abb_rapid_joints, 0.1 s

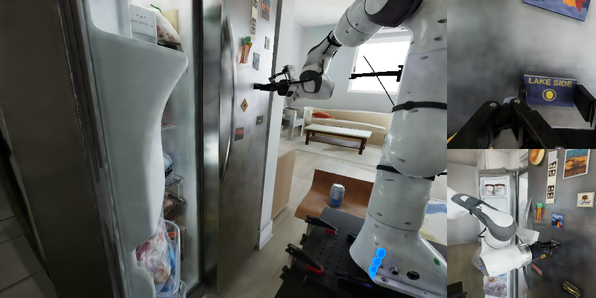R joints -1 1 -43 -123 119 126 41, 601 -366 1225, 100 4 1, 4 -100 6, 56. Camera 79 651 1241, 55 -78 -30, -81 -59 3
MoveAbsJ [-0.7,0.8,-42.6,-122.8,119.3,125.5,41.4], vmax, fine, tool0;
g_MoveTo 55.8;

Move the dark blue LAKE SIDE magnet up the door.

MoveAbsJ [-0.8,3.6,-42.7,-120.3,119.1,125.4,44.0], vmax, fine, tool0;
g_MoveTo 40.8;
